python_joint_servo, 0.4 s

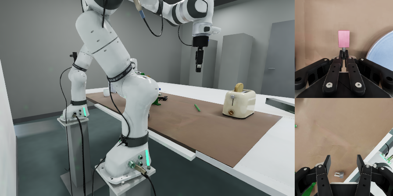R joints -9 -35 -2 -133 -1 96 47, 356 -472 300, -1 0 -100, -82 -57 1, 57. L joints -7 26 15 -101 -10 127 7, 647 534 50, 2 -1 -100, 16 -99 2, 8. Camera -346 -914 327, 62 75 -22, 77 -64 0
right.servo_j([-0.164, -0.618, -0.034, -2.318, -0.016, 1.682, 0.818])
right.gripper.move(0.057)
left.servo_j([-0.126, 0.453, 0.265, -1.759, -0.174, 2.210, 0.125])
left.gripper.move(0.008)

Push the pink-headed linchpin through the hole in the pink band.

right.servo_j([-0.164, -0.618, -0.034, -2.318, -0.016, 1.682, 0.819])
left.servo_j([-0.137, 0.444, 0.281, -1.732, -0.152, 2.157, 0.111])
left.gripper.move(0.000)
